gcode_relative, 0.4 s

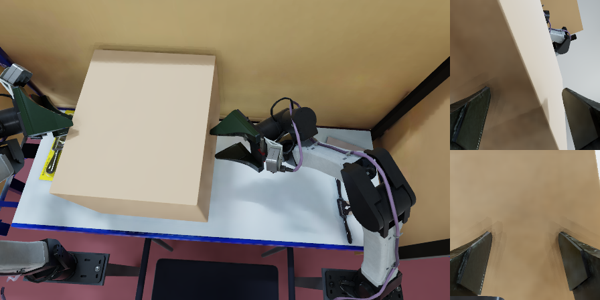R 293 11 224, -57 82 0, 26 19 95, 84. L 295 337 290, 38 -93 0, -41 -17 90, 87. Camera 1 -5 860, 40 0 -91, 6 -100 3

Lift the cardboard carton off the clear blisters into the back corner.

T1 G91 G1 X-16.8 Y-25.1 Z5.8 A-2.0 B3.6 C-2.1 S87.0
T2 G91 G1 X-11.3 Y-35.2 Z9.1 A0.9 B-3.9 C-6.3 S87.0
